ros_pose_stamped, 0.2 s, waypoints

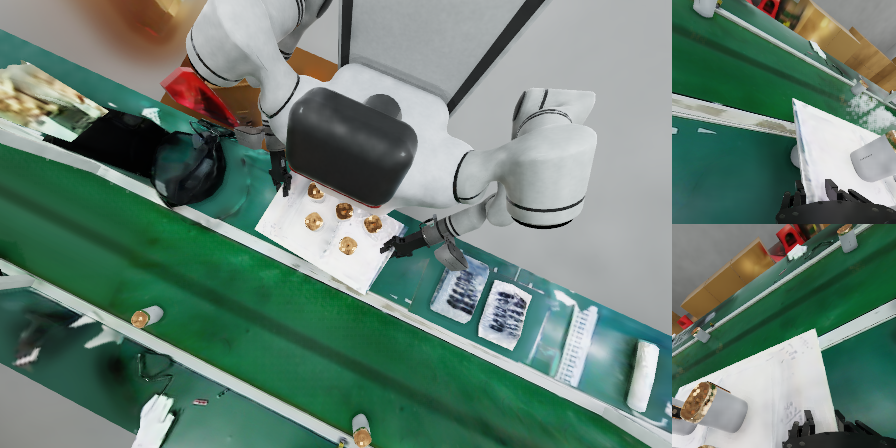R 91 -212 108, 69 32 -65, -9 -85 -52, 28. L 128 171 108, 59 -49 -65, -12 -84 52, 30. Camera 189 24 896, -9 -5 -99, -42 91 0
right_pose: {position: {x: 0.0907, y: -0.2124, z: 0.1085}, orientation: {x: -0.895, y: 0.144, z: -0.349, w: 0.237}}
right_gripper: {position: 0.0278}
left_pose: {position: {x: 0.1281, y: 0.1706, z: 0.1079}, orientation: {x: 0.907, y: 0.030, z: 0.316, w: 0.279}}
left_gripper: {position: 0.0300}

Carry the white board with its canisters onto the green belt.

right_pose: {position: {x: 0.0922, y: -0.2107, z: 0.1104}, orientation: {x: -0.894, y: 0.143, z: -0.350, w: 0.240}}
right_gripper: {position: 0.0223}
left_pose: {position: {x: 0.1288, y: 0.1675, z: 0.1097}, orientation: {x: 0.905, y: 0.030, z: 0.317, w: 0.283}}
left_gripper: {position: 0.0247}
